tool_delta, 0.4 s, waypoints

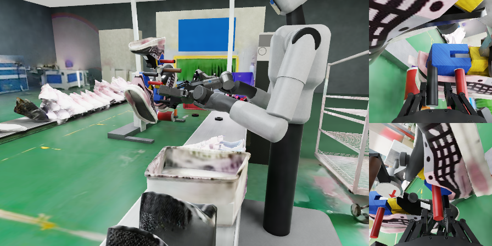R -39 149 1218, -97 22 3, 20 82 53, 26. L -86 192 1194, -65 21 73, 15 -90 40, 27. Camera 328, 0 25 97, 100 -1 0

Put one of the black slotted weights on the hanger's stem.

R506530438493505486512 L508495434499498510499
